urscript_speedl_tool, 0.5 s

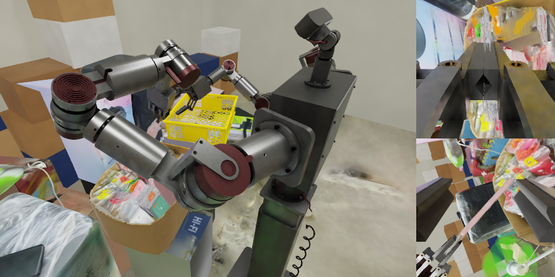R -156 501 986, -74 37 -56, 42 91 4, 56. L -191 449 791, -25 83 50, 81 46 -37, 0. Camera 704, 0 56 83, 100 0 0

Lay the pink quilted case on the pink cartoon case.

speedl(in_tool([-0.080, -0.130, 0.104, 0.12, 0.16, 0.48]), a=5) # right
rq_move(81) # right
speedl(in_tool([0.072, -0.053, -0.080, 0.58, 0.14, 0.34]), a=5) # left
rq_move(255) # left
